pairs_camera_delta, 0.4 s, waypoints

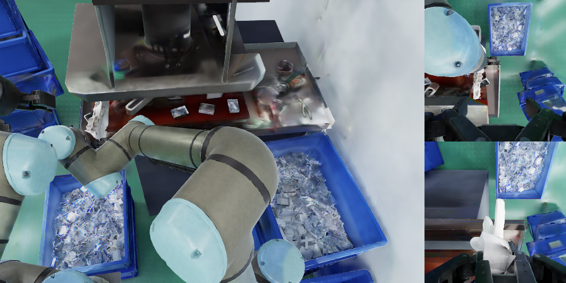R -385 9 957, -15 2 99, -98 10 -15, 30. L -413 -72 673, -13 9 99, -99 9 -13, 88. Camera 995, 8 -55 -83

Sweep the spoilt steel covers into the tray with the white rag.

R: position x=+10 y=+8 z=-20 rotation rx=+0.3 ry=-0.3 rz=+0.2 grip=-30 | L: grip=+1
